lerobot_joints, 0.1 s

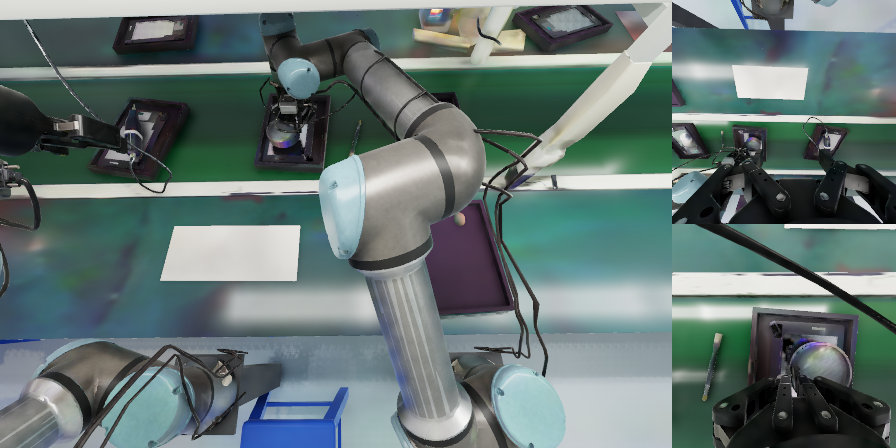R joints 111 -39 51 -102 -90 21, 710 114 73, -1 0 -100, -1 100 0, 7. L joints 73 -125 112 -102 -83 -16, 373 367 400, 44 1 -90, -2 100 0, 87. Camera 77 -11 753, 41 1 -91, -1 -100 -2
{"right_j1.pos": 111.0, "right_j2.pos": -38.6, "right_j3.pos": 51.2, "right_j4.pos": -102.4, "right_j5.pos": -90.1, "right_j6.pos": 21.1, "right_grip.pos": 8, "left_j1.pos": 73.2, "left_j2.pos": -125.5, "left_j3.pos": 112.4, "left_j4.pos": -102.2, "left_j5.pos": -82.6, "left_j6.pos": -16.2, "left_grip.pos": 100}

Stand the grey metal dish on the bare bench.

{"right_j1.pos": 111.0, "right_j2.pos": -39.2, "right_j3.pos": 50.8, "right_j4.pos": -101.7, "right_j5.pos": -90.1, "right_j6.pos": 21.1, "right_grip.pos": 0, "left_j1.pos": 73.2, "left_j2.pos": -125.5, "left_j3.pos": 112.4, "left_j4.pos": -102.2, "left_j5.pos": -82.6, "left_j6.pos": -16.2, "left_grip.pos": 100}
